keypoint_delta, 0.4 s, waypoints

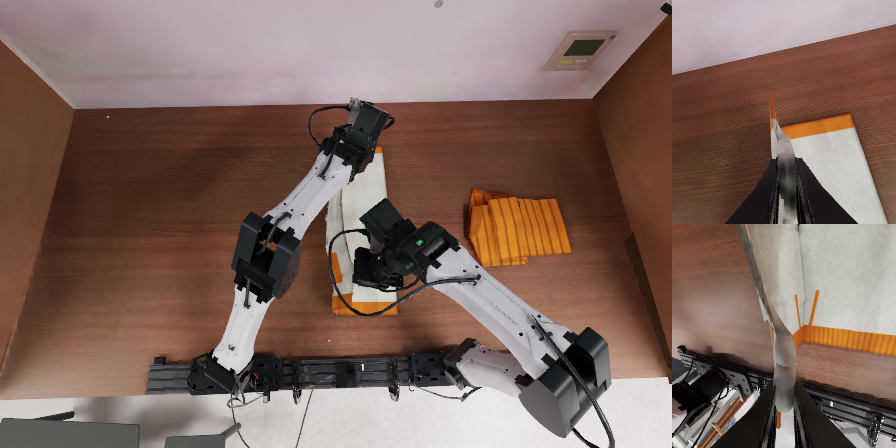R 52 743 159, -43 90 -8, 90 43 -8, 11. L 44 751 515, -1 71 70, 98 13 -11, 11. Camera 901, 1 93 36, 100 -1 0

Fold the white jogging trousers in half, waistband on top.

R591558500481483492457479495 L587556497449473523474464521
